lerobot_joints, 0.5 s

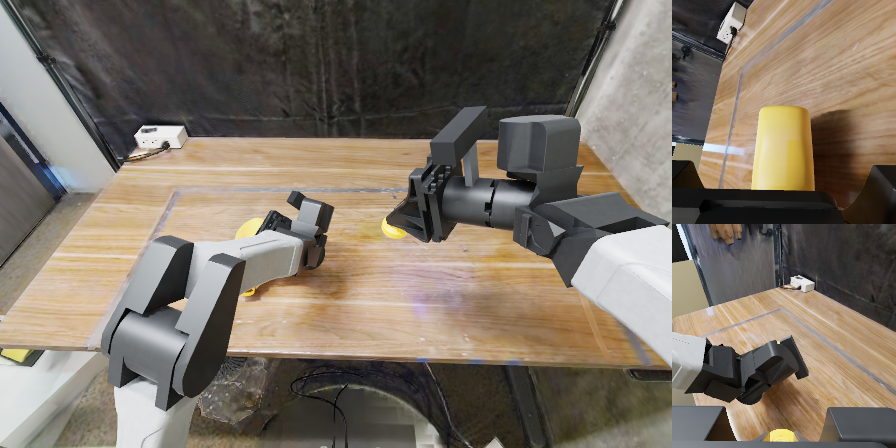R joints 14 87 79 -19 -38 -16, 393 -55 275, 54 76 -36, 82 -58 -1, 18. L joints -20 128 87 -11 -54 14, 494 219 53, 62 63 -47, 7 -64 -77, 42. Camera 39 23 635, 69 2 -73, 2 -100 -1
{"right_j1.pos": 14.2, "right_j2.pos": 86.5, "right_j3.pos": 78.5, "right_j4.pos": -18.8, "right_j5.pos": -37.6, "right_j6.pos": -16.5, "right_grip.pos": 24, "left_j1.pos": -20.5, "left_j2.pos": 128.4, "left_j3.pos": 87.0, "left_j4.pos": -11.4, "left_j5.pos": -53.5, "left_j6.pos": 13.7, "left_grip.pos": 57}

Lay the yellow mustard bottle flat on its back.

{"right_j1.pos": 14.2, "right_j2.pos": 86.5, "right_j3.pos": 78.5, "right_j4.pos": -18.8, "right_j5.pos": -37.6, "right_j6.pos": -16.5, "right_grip.pos": 5, "left_j1.pos": -20.5, "left_j2.pos": 128.4, "left_j3.pos": 87.0, "left_j4.pos": -11.5, "left_j5.pos": -53.6, "left_j6.pos": 13.7, "left_grip.pos": 93}
